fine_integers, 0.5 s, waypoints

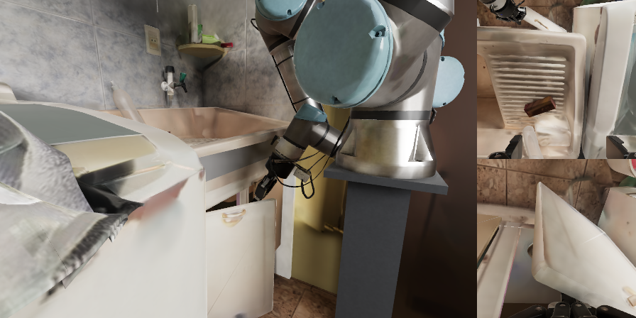R 313 97 385, 46 17 -87, -16 98 11, 0. L 374 270 964, 45 0 -89, -1 100 0, 88. Camera -3 688 660, 53 -82 -20, -84 -54 0
31306,9700,38478,-1820,26351,1985,23,37407,26980,96377,-158,26720,29,8757

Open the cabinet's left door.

28513,12124,38577,-4134,27108,3084,52,37408,26984,96379,-159,26719,31,8760
